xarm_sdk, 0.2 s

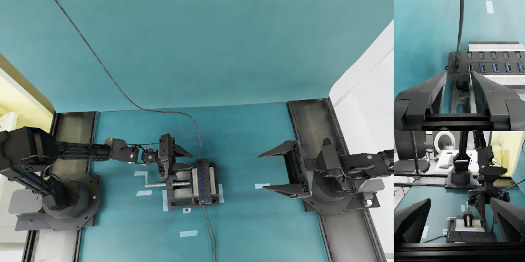R -7 -175 293, -1 100 1, 100 1 5, 77. L 102 26 90, -1 -87 -49, -100 0 1, 33. Camera -172 16 917, 43 -2 -90, -6 -100 0
right.set_servo_cartesian([-6.7, -175.0, 292.8, 81.1, -87.0, -170.5])
right.set_gripper_position(844)
left.set_servo_cartesian([101.8, 26.3, 89.8, 178.6, -60.7, -89.0])
left.set_gripper_position(360)

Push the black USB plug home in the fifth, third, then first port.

right.set_servo_cartesian([-6.7, -174.9, 292.6, 81.8, -87.0, -171.2])
left.set_servo_cartesian([102.3, 21.7, 97.0, 179.8, -62.0, -90.2])
left.set_gripper_position(339)
